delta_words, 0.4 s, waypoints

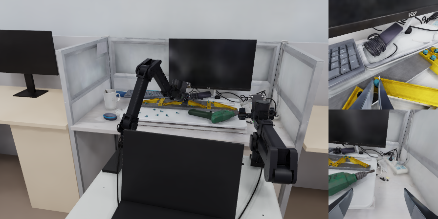R 459 482 1133, 21 11 97, 98 -11 -19, 88. L 152 560 1494, 52 44 73, 82 0 -58, 9. Camera 593, 0 39 92, 100 -1 0

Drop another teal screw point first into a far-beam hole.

R right 0 L down 1 near 1 tipaway 0 open 15
